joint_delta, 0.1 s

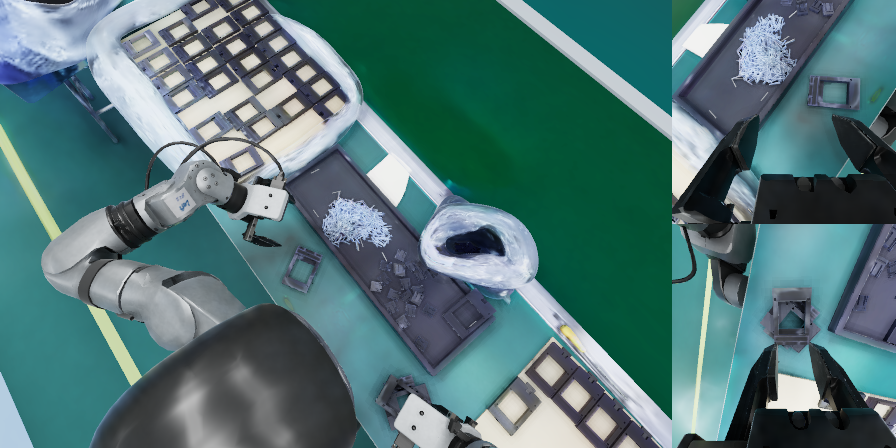R joints -5 -81 0 -52 8 33 81, 141 -167 70, -8 25 -96, 95 32 0, 33. L joints 51 60 53 -42 -31 31 -57, 152 234 67, 42 -46 -78, -79 -60 -7, 80. Camera 107 16 663, 19 25 -95, 80 -61 0

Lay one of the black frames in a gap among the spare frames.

R500500500500500500500501 L553535438516465386557500
